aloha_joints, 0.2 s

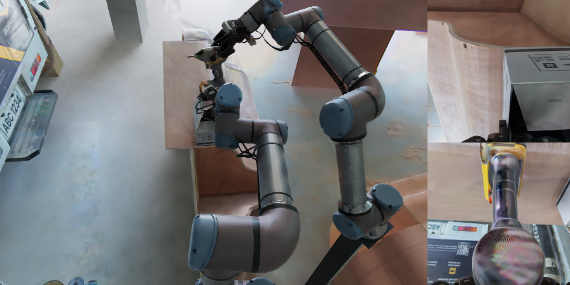R joints 85 -60 45 -94 -44 -63, 772 -44 499, 29 70 -65, -92 39 1, 52. L joints 52 -89 99 -130 -82 -7, 585 58 352, 48 -21 -85, 47 88 5, 4. Camera -133 596 1272, 52 -38 -77, -58 -82 1
[0.901, -1.560, 1.729, -2.271, -1.435, -0.114, 0.04, 1.485, -1.046, 0.783, -1.645, -0.762, -1.092, 0.59]

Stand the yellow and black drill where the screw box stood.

[0.901, -1.560, 1.729, -2.271, -1.435, -0.114, 0.00, 1.460, -1.076, 0.819, -1.628, -0.753, -1.127, 0.13]
